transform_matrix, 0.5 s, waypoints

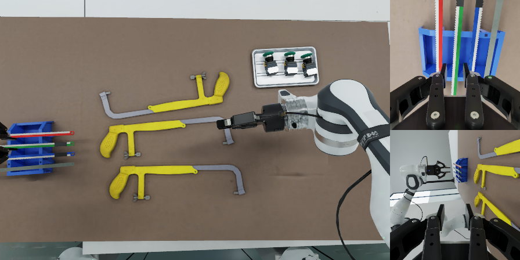R 497 -102 199, -11 98 -17, -2 -18 -98, 36. L 450 515 138, -2 0 -100, -99 -10 2, 28. Camera 421 -15 889, 9 -2 -100, -1 -100 2
right matrix: 0.994 -0.018 -0.110 0.497 0.105 -0.177 0.979 -0.102 -0.037 -0.984 -0.174 0.199; gripper: 0.036
left matrix: 0.102 -0.995 -0.020 0.450 -0.995 -0.102 -0.004 0.515 0.002 0.020 -1.000 0.138; gripper: 0.028

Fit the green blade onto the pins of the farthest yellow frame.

right matrix: 0.994 0.001 -0.113 0.498 0.113 -0.002 0.994 -0.064 0.001 -1.000 -0.002 0.170
left matrix: 0.042 -0.999 0.004 0.447 -0.999 -0.042 0.005 0.517 -0.004 -0.004 -1.000 0.109
